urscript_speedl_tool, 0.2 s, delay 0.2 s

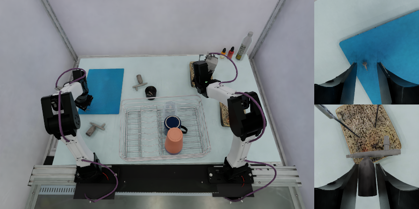R 216 845 669, 24 51 83, 92 15 -36, 28. L -422 922 539, -43 89 17, 38 0 92, 33. Camera 952, -2 86 51, 100 3 0

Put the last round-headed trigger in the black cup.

speedl(in_tool([-0.001, -0.004, 0.000, 0.01, 0.01, 0.00]), a=5) # right
rq_move(215) # right
speedl(in_tool([-0.001, -0.001, 0.003, 0.00, 0.00, 0.00]), a=5) # left
rq_move(154) # left
